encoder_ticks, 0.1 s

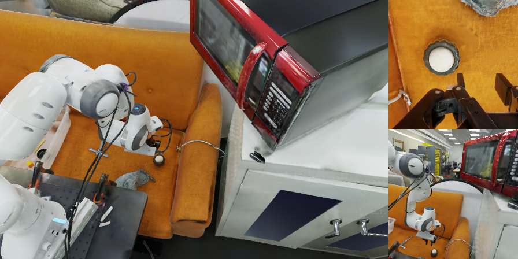R joints -26 68 1 -112 -18 179 -10, 456 -179 145, 0 2 -100, -1 100 2, 43. Camera -107 -520 1339, 51 10 -85, 19 -98 0
1753,2819,2059,774,1847,4089,1933,43

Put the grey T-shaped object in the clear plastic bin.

1836,2785,2048,725,1880,4097,2007,40
